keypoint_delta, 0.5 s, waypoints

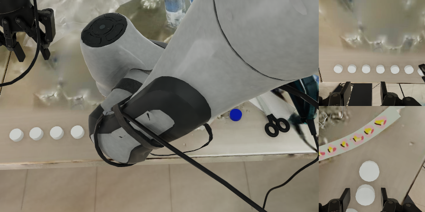R -113 685 302, 0 100 -1, 40 -1 -92, 52. L -308 500 398, 0 96 -26, 100 0 1, 50. Camera 700, -9 88 47, 99 10 0

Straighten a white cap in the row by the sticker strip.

R500500500516500463484501536 L500501499504499501495499501
